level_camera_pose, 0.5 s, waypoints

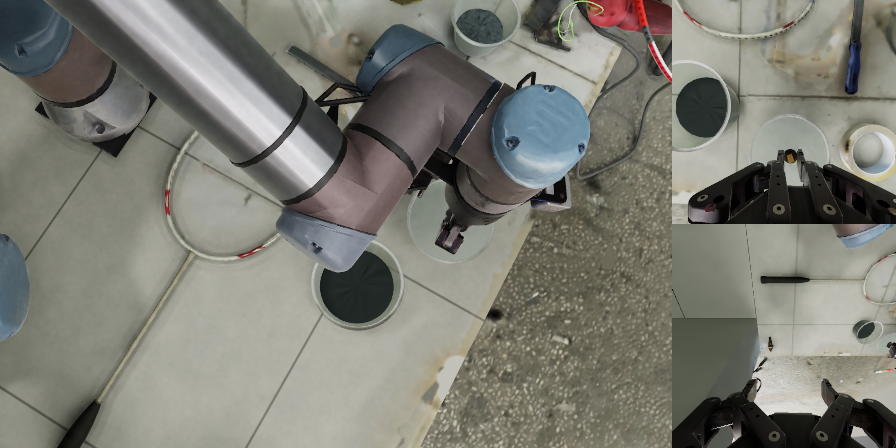R -259 358 -230, 41 89 -22, 50 -2 86, 88. L 161 719 165, -1 100 0, 50 0 87, 20. Camera 776, 0 98 21, 100 0 0
R435590193541589478550498586088 L540680291499600500550500587020

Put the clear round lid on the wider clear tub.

L540671291500600500550500587000
